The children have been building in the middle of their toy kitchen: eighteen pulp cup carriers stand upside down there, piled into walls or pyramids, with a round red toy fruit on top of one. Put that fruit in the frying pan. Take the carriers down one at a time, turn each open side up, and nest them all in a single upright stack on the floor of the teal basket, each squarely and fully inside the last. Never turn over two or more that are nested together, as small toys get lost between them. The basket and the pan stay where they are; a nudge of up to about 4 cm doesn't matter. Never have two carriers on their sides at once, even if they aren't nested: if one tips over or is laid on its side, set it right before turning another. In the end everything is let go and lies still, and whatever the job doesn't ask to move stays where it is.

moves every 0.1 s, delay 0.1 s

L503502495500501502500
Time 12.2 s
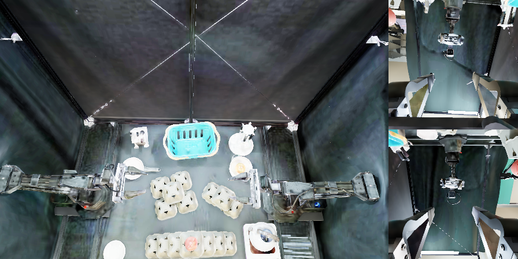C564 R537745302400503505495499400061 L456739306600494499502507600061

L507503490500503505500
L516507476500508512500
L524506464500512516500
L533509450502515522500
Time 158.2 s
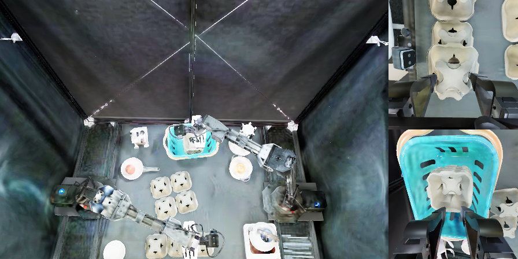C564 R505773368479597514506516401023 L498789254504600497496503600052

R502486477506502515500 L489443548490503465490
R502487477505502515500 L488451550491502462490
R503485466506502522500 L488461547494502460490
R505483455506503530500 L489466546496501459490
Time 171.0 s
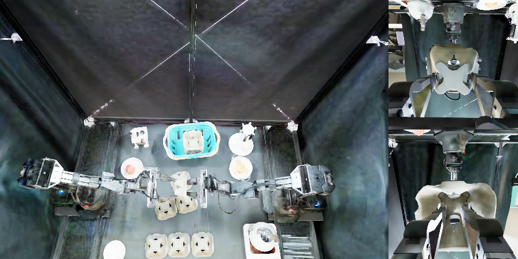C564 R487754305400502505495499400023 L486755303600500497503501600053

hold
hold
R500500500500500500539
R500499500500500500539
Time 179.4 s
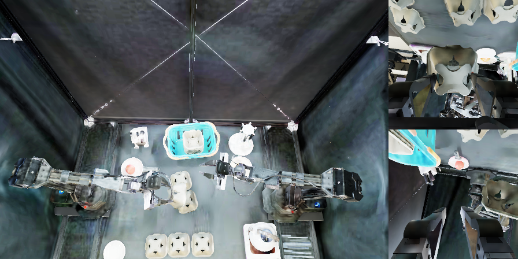C564 R509754324408532523482516403023 L481761299586551494500512599053

R495508462495490517500 L510487508505500472490
R492506453492489520500 L512485510505499468490
R483509457491490516500 L509491510504497474490
R475511464491491512500 L507494508504498478490
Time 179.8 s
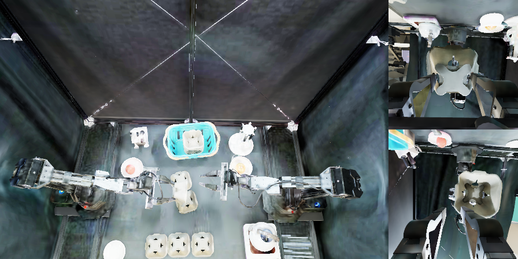C564 R508752311401510511490506401023 L484756301598519495505505600053

R467513479494494505500 L504499506503499486490
R461512490497497501500 L502501505502499491490
R460510497 L500504505501499496490
R463509498 L499504504
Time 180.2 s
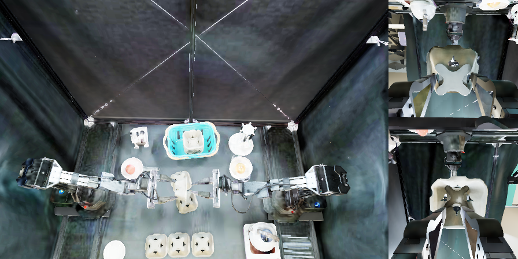C564 R498753305400501505495500400023 L486754302600501496504502600053

R469510497 L499505504
R474509498 L499505504
R480510498 L499505504
R485510498 L499505503
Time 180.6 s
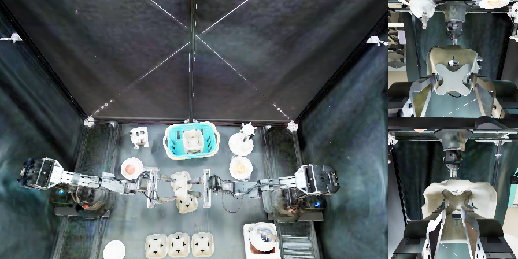C564 R490752305400501505495500400023 L486754302600500496504501600053

R489510497 L499502501
R492511498
R493510497
R494510497
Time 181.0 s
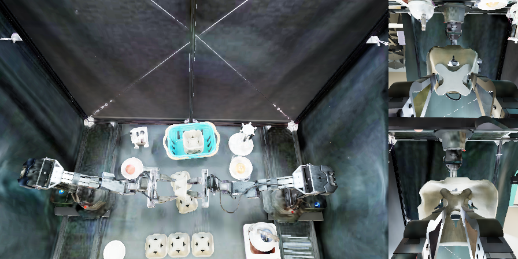C564 R488752305400501505495500400023 L486755303600500496504501600053

R494510497
R494510497
R495507498
R497504499
R499502499
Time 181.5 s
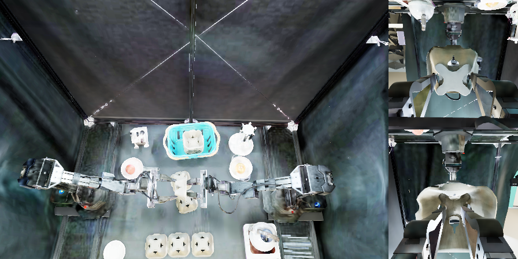C564 R487754304400502504496500400023 L486755303600500496504501600053

hold
hold
hold
hold
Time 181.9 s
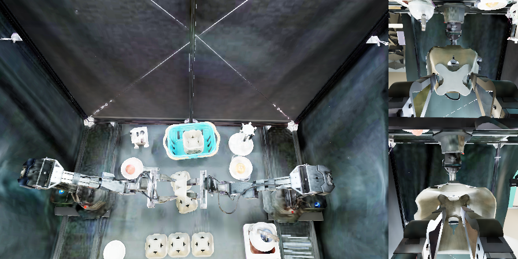C564 R487755304400502504496500400023 L486755303600500496504501600053

hold
R500501501499500500538
R500501501500500500538
R500501501500500500526
R500500501500500500522
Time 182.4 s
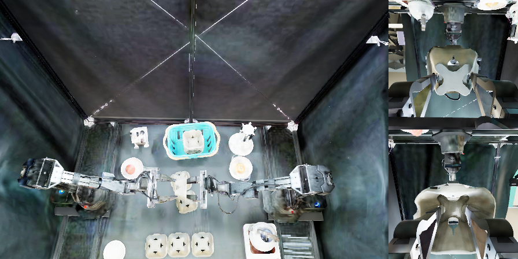C564 R487755304400502504496499400039 L486755303600500497503501600053

R500500501500500500521
R500500501500500500521
R500500500500500500521 L500500500500500500514
R500500500500500500521 L500500500500500500508
R506500503500501499521 L493501499500500500507
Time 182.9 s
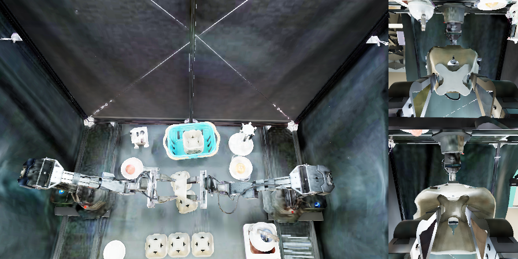C564 R487755304400502504496499400039 L486755303600500497503501600056

R512500507501502499521 L487501499
R521500521504505492521 L473508490498503505500
R527499535507508486521 L462515482496506509500
R528501552510511477521 L456529466494511516500
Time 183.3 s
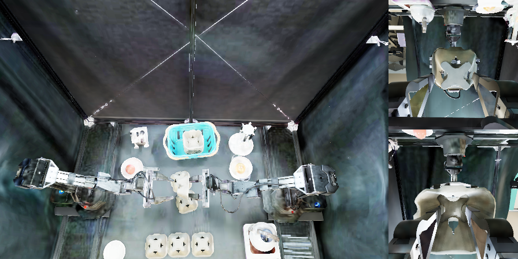C564 R490755307400507507494501400039 L480757302600503496504502600060

R525502561512512471521 L454538456493514521500
R519501565512511466521 L457547449493516526500
R515500566511509464521 L460550447494516528500
R511501563506506463521 L464551446496516529500
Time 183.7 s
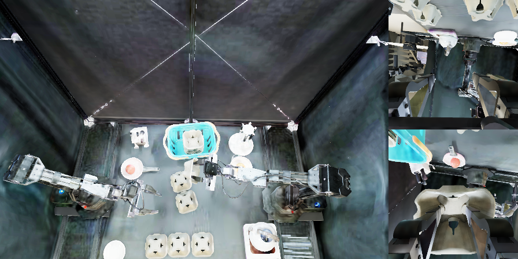C564 R498756327411540522485520403039 L465769288594527479518513598060

R508504562502505462521 L466552445498516529500
R506508561499503461521 L471548449500513528500
R506510560497500461521 L476543452501512525500
R505513558493498462521 L483532460502509520500
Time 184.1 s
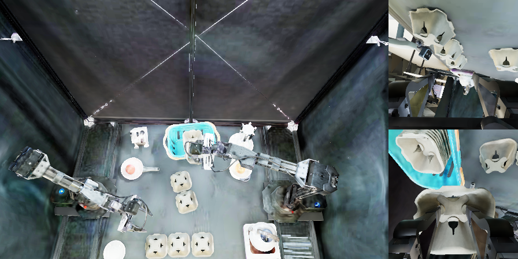C564 R501759349440575527492528404039 L453786271574556463528523593060

R505515556490497462521 L486525466502507516500
R505520547488497466521 L492515475501505510500
R505522539487496469521 L496510482501503507500
R504523527488497476521 L499504488501502503500
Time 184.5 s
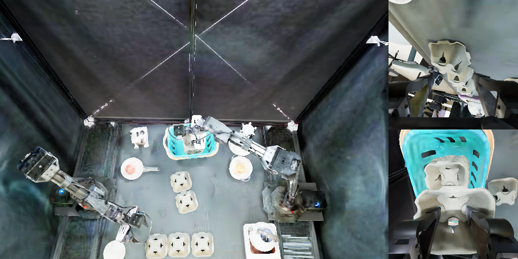C564 R502767367478596515506516402039 L448796262559570460530527591060

R504522518490497481521 L501500492
R504515509493498489521 L502498494
R503510504496499495521 L502497495
R502501502498499499521 L502497495
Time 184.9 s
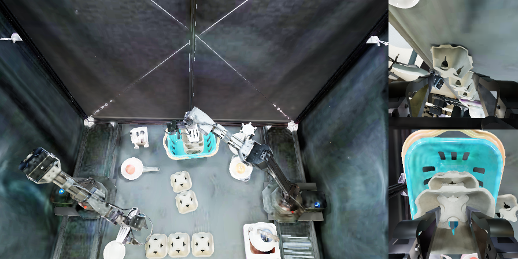C564 R503777373499600503510503401040 L448797261557572460530527591060

R502496501499499500521 L502497495
R503492501500499501521 L502497496
R503491501500499501521 L501498498
R503491501500499502521
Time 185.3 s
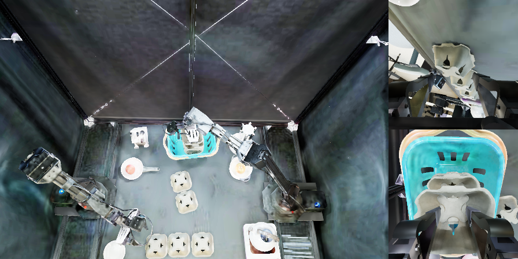C564 R503778373501600502510502401040 L448796260557571459531527591060

R503492501500499501521
R503492500500499501521
R502492499500499501521
R501492499501500501521
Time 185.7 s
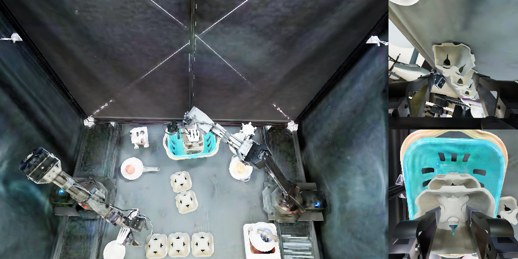C564 R504778373501600501511501401040 L448796259557571459531527591060

R501496500500500501521
R501498500500500500521
R500500500500500500521
R500500500500500500521
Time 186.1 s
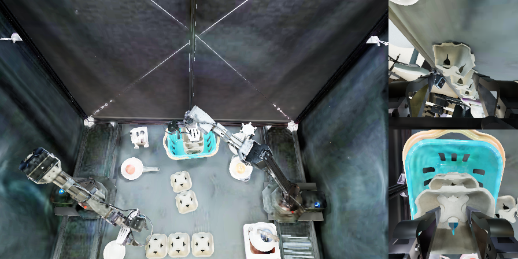C564 R504776373500600502511502401040 L449796259557571459531527591060

R500500500500500500521
R500506500500500499521 L501501499501499503500
R499512501499500499521 L503501497502498506500
R499525501499500498521 L508501495506496515500
R500535501499500498521 L511501492510494522500
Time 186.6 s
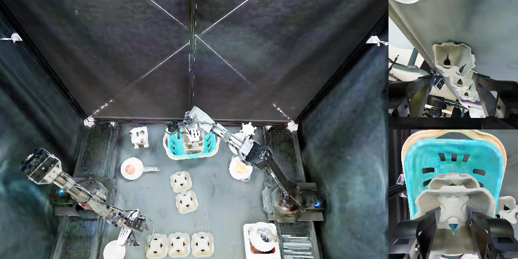C564 R504778373500600501511501401040 L449796259554575462528527592060

R500536500499500498521 L514502491513491528500
R500529500500500499521 L516501490516490531500
R500520500500500500521 L517502490517490530500
R500513500500500500521 L516503491517490529500
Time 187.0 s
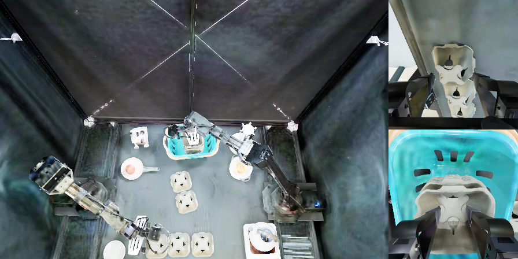C564 R504789373502600500511500401040 L455797254529594479511518598060

R500507500 L513509493514491524500
R500504500 L511515494512492520500
R500503500500500500496 L507519498507494512500
L504520501504497505500
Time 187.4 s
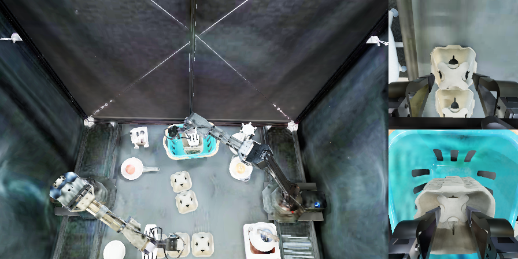C564 R504791374502600500511500401040 L459802251502600497499503600060

R500498500 L503515502
R501495499 L503510502
R500483499501500501485 L501504503
R499473500502500503485 L500501503
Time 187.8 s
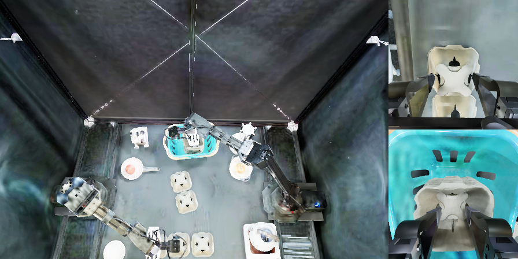C564 R504791373502600500511500401034 L460807250500600500498500600060

R499461496505501509491 L499500503500499501461
R499455492508501513500 L499500503500499501461
R500457483511502519500 L499499504500499501465
R502462475512503522500 L499499504500498500465
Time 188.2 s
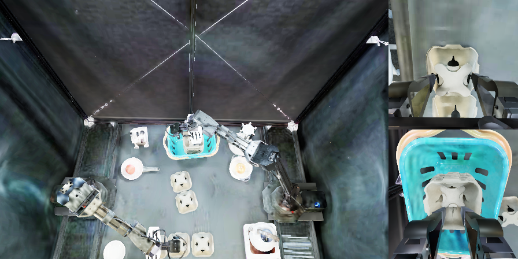C564 R505778372492599507509508401023 L461808250500600500498500600057

R502471466511503525500 L500492504500499500465
R501478461510503526500 L500485504
R502484459508503526500 L504466510497499496490
R502487458507502527500 L509449515494500491490
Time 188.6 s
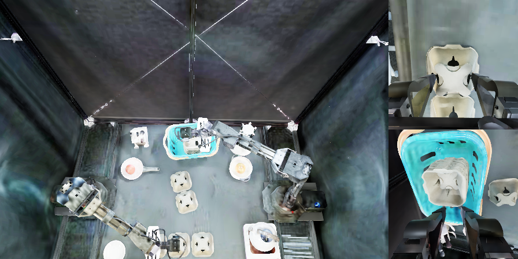C564 R506766363463590522500524403023 L460806251498600500497500600056

R502491456505501527500 L515436527490501482490
R502493455503501527500 L517433539488501476490
R502496454501499527500 L521438546488500469490
R501497453500498527500 L522445549489500465490
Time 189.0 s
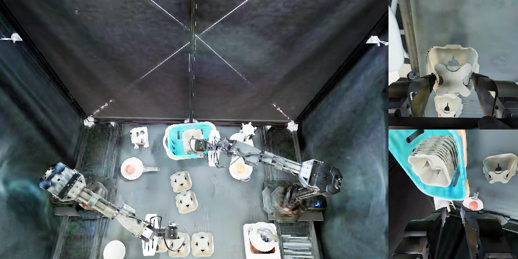C564 R508760348436571530489529405023 L465785260520597488500512599056

R501500453497497527500 L523454548492499462490
R500501452496496527500 L523459547495498461490
R500503452494495526500 L524465545498498459490
R499503451493494525500 L523469545501497459490
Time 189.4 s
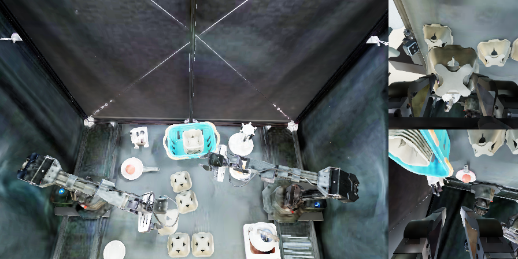C564 R509755333415545527482523404023 L472768277560577480506521598056

R497505451491491523500 L523474544504495459490
R495505450492489522500 L523476542506495459490
R492506452493488520500 L521481536507495461490
R489508453492488518500 L519483533508494464490
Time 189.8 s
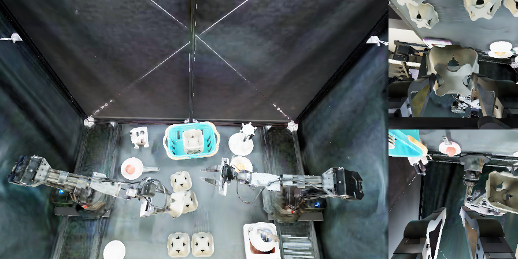C564 R509752317403518517485509402023 L480759292591539486509513599056

R479511463492491512500 L515489528505493471490
R471513471494493508500 L512494524504494477490
R465513482496495503500 L507498516504496485490
R461509491498497501500 L505501510504497490490
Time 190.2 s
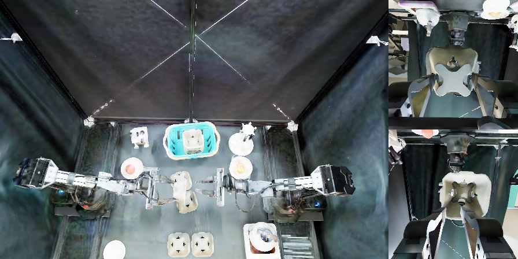C564 R503752306400502507493501400023 L485754301600506495505504600056

R464508495 L502503505502498495490
R467509496 L501504503
R473510496 L500505502
R477510496 L499506502
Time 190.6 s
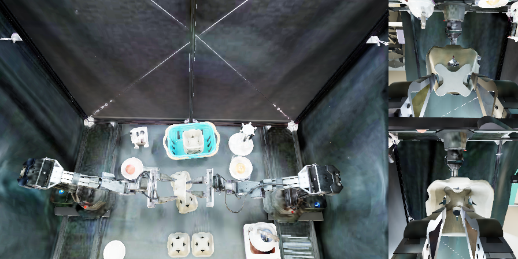C564 R492752306400500506494500400023 L486754303600499497503502600056

R483510495 L499506502
R487510495 L499505502
R490510495 L500504501
R492510495 L500502500
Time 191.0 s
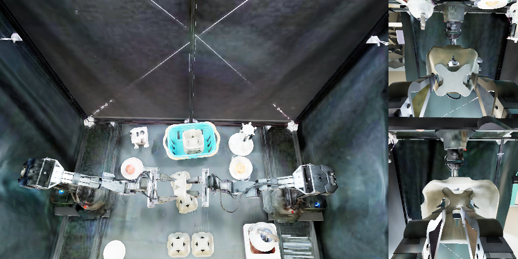C564 R488752306400500506494500400023 L486755303600500497503502600056

R494510495
R494510495
R494510495
R494510495
